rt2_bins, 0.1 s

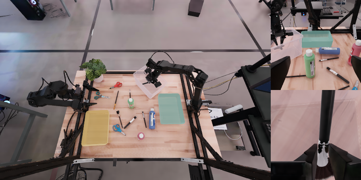R 229 -108 73, -4 31 -95, 85 52 14, 13. L -5 253 302, -1 -96 -27, -100 1 -1, 80. Camera -254 12 925, 43 1 -90, 0 -100 -1

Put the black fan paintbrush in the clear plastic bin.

0 128 128 123 128 128 128 255 128 128 128 128 128 128 0
